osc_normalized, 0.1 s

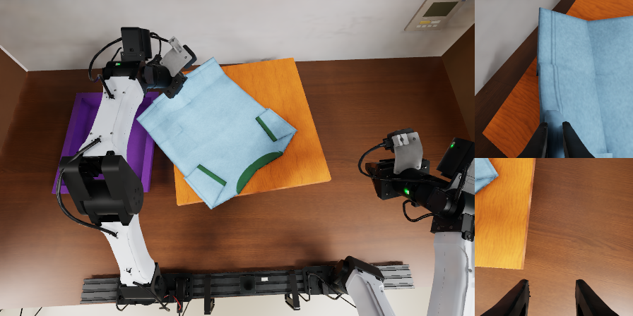R 249 -300 241, 62 11 -77, 18 -98 0, 33. L 567 167 179, 55 -40 -74, -73 -65 -19, 12. Camera 66 28 794, 36 -2 -93, -4 -100 0

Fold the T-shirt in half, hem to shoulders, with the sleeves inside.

[0.000, 0.000, 0.000, 0.000, 0.000, 0.000, 0.28, -0.096, -0.092, 0.092, 0.034, -0.039, -0.002, 1.00]
